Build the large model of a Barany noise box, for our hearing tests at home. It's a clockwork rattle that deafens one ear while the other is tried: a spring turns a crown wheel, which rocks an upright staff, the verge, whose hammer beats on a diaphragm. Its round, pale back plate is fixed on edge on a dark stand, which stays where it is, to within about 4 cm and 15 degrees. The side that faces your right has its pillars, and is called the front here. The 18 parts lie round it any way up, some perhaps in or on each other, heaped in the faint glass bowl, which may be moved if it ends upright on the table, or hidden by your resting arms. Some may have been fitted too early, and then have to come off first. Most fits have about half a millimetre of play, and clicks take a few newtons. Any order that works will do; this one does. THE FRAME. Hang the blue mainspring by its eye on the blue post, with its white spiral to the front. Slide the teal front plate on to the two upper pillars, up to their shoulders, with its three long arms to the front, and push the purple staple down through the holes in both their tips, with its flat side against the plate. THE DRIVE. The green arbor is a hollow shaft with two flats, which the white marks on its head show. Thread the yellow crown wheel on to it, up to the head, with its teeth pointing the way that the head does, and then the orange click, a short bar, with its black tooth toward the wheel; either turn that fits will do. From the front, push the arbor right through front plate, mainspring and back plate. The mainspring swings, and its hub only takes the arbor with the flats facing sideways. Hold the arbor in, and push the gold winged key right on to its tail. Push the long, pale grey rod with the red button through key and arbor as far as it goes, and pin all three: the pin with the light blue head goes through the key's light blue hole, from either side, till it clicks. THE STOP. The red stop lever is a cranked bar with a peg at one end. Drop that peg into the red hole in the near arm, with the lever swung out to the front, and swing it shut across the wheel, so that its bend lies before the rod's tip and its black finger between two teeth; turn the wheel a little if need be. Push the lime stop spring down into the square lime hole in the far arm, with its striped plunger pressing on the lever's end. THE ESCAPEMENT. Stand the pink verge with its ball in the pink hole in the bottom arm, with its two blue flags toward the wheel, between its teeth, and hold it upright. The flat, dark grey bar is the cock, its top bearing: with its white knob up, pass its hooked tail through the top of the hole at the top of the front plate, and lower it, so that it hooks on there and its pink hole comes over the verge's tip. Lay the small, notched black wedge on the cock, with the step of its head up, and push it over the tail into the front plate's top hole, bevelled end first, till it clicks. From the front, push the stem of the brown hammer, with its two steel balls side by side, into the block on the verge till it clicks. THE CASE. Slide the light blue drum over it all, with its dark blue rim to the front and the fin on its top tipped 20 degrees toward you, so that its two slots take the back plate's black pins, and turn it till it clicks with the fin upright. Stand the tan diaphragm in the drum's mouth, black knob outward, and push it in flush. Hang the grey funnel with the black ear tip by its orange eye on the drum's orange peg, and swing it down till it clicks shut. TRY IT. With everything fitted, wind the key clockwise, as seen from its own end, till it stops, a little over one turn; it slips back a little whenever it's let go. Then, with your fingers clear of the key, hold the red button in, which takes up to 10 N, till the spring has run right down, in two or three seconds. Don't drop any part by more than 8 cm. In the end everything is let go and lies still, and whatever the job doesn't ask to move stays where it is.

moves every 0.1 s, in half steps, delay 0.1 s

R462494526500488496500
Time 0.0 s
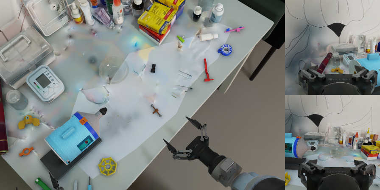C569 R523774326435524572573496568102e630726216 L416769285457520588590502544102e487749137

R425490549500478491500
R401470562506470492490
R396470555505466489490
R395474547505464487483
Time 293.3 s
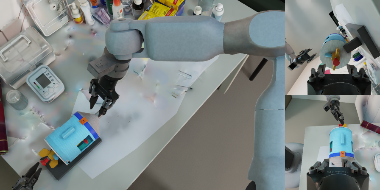C569 R463757332464586464431501573034e573666347 L415790298559489580458581542048e412740181

L500500500502500501460
L498498499502500501467
L497498501500500500481
L500500500500500500495
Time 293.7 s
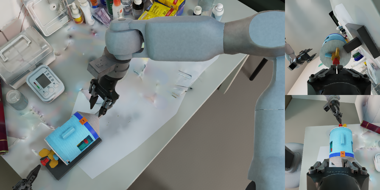C569 R463757332464586464431501573034e573666347 L415790297559488580458580542000e412740181

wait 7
L503500504
L507500508
L511498510
L513498509
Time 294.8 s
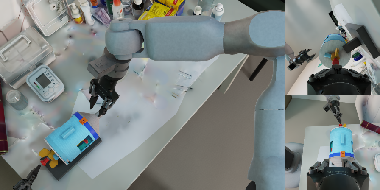C569 R463757332464586464431501573034e573666347 L415790298559489580458580542000e412740181

L512498508
L512500508
L513500509
L515500510
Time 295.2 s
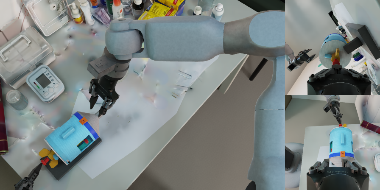C569 R463757332464586464431501573034e573666347 L416790299559489580458580542000e412740181

L512500508
L509500505
L507500504
L507500504
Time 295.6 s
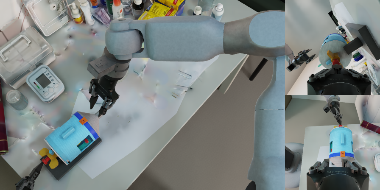C569 R463757332464586464431501573034e573666347 L417790300559489580458580542000e413740181

L507500504
L507500504
L507500504
L507500504
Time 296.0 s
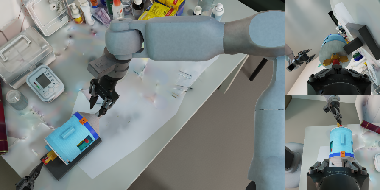C569 R463757332464586464431501573034e573666347 L417790300559489580458580542000e413740181

L507500504
L507500504
L507500504
L507500504
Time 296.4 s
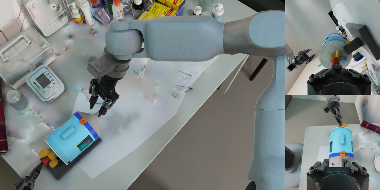C569 R463757332464586464431501573034e573666347 L417790300559489580458580542000e413740181

L507500504
L507500504
L507500504
L507500504
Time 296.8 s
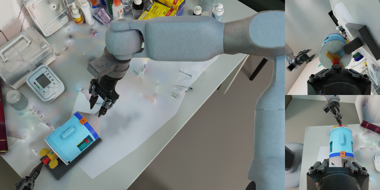C569 R463757332464586464431501573034e573666347 L417790300559489580458580542000e413740181

L507500504
L507500504
L507500504
L507500504
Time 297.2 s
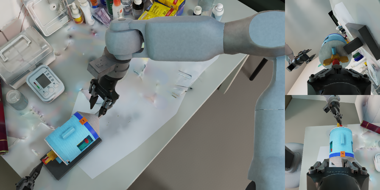C569 R463757332464586464431501573034e573666347 L417790300559489580458580542000e413740181

L507500504
L507500504
L507500504
L507500504
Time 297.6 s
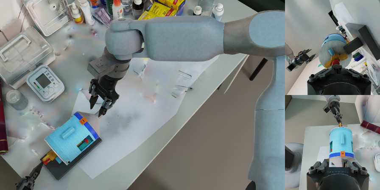C569 R463757332464586464431501573034e573666347 L417790300559489580458580542000e413740181

L507500504
L507500504
L507500504
L507500504
L507500504
L507500504
L507500504
L507500504
L507500504
L507500504
L507500504
L507500504
L507500504
L500500496
L494500490
L483498480
L473496473
L464486466497500501514
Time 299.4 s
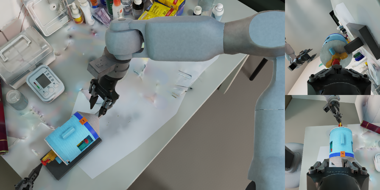C569 R463757332464586464431501573034e573666347 L415789297559487580459580543000e412739180

L459478466497498501513
L467478472499500502511
L471466469500500500540
L463450463500500500538
